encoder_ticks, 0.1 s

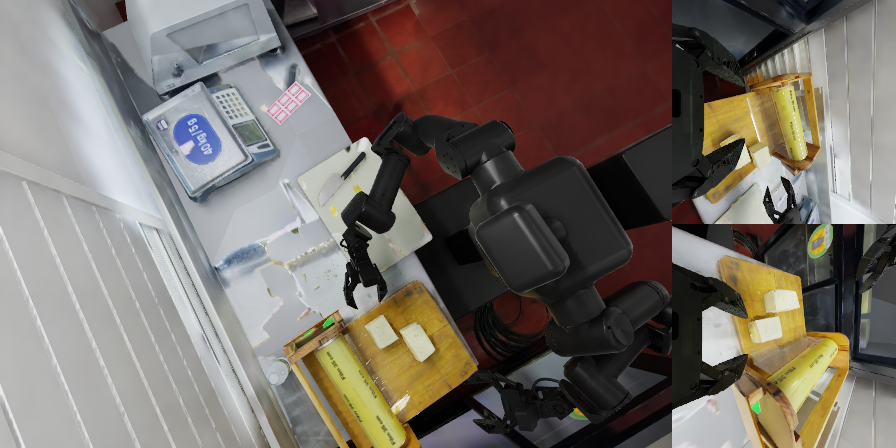R joints -4 -34 30 -119 3 34 50, 358 -9 133, 18 76 -63, 98 -18 6, 71. L joints 58 7 49 -160 27 48 -34, 259 333 253, 77 -23 -60, -26 -96 3, 95. Camera 431 -94 1454, -8 -14 -99, -89 46 0
2006,1661,2390,689,2079,2434,2614,71,2703,2130,2602,231,2360,2589,1661,95

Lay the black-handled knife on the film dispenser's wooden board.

2240,1613,2207,663,1994,2285,2508,66,2703,2130,2602,231,2360,2589,1661,95
